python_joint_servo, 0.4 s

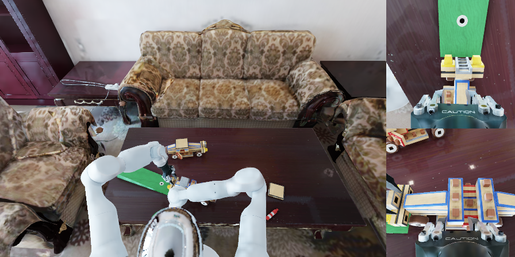R joints 27 78 -82 99 147 25 76, 489 10 116, 48 -15 -86, -31 -95 -1, 42. L joints -47 -68 111 -67 123 2 -57, 551 111 143, -11 -31 -95, 95 -32 0, 43. Camera -81 -59 1262, 70 4 -71, 3 -100 -3
right.servo_j([0.472, 1.358, -1.435, 1.721, 2.559, 0.437, 1.331])
right.gripper.move(0.042)
left.servo_j([-0.829, -1.188, 1.945, -1.171, 2.154, 0.042, -1.000])
left.gripper.move(0.043)

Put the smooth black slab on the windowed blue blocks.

right.servo_j([0.646, 1.160, -1.477, 1.896, 2.575, 0.022, 1.284])
right.gripper.move(0.101)
